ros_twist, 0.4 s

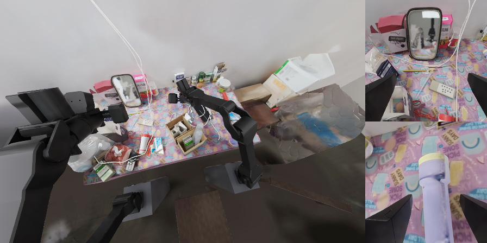R 539 -39 49, 61 21 -77, -1 -96 -27, 54. L 353 274 297, 79 -1 -61, -2 -100 -1, 86. Camera 87 28 631, 43 -8 -90, -20 -98 -1

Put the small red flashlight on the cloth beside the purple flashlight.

right_twist: {linear: {x: -0.017, y: -0.007, z: 0.045}, angular: {x: 0.00, y: 0.00, z: 0.00}}
right_gripper: {position: 0.054}
left_twist: {linear: {x: 0.000, y: 0.000, z: 0.000}, angular: {x: 0.00, y: 0.00, z: 0.00}}
left_gripper: {position: 0.086}
